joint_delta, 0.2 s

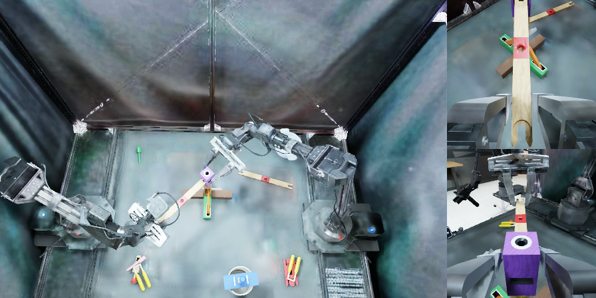R joints -41 19 5 78 80 -111, 129 3 236, -69 68 -25, 71 71 0, 36. L joints -26 -16 30 45 68 -88, -16 143 212, 48 -46 -75, -70 -72 -1, 21. Camera -253 -18 1228, 43 -3 -90, 1 -100 3

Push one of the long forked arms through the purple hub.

R504499500498497502497 L495496500500506499479
